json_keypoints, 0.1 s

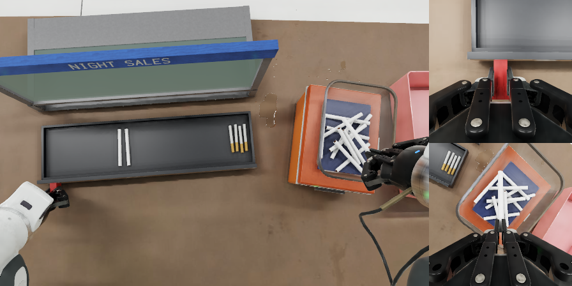R 513 -290 278, 28 4 -96, 51 -85 11, 7. L 449 401 44, 34 3 -94, 8 -100 0, 18. Camera 446 18 877, 15 -2 -99, 0 -100 2
{"right": {"points": [479.5, -294.7, 393.3, 506.5, -278.4, 276.8, 520.2, -301.0, 279.8]}, "left": {"points": [407.8, 397.9, 156.8, 450.2, 382.4, 44.0, 447.1, 419.8, 43.9]}}

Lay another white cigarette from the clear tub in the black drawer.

{"right": {"points": [481.0, -255.0, 389.5, 511.1, -241.3, 273.7, 521.0, -259.1, 275.9]}, "left": {"points": [408.0, 397.9, 156.6, 449.6, 391.2, 43.8, 448.0, 411.1, 43.8]}}
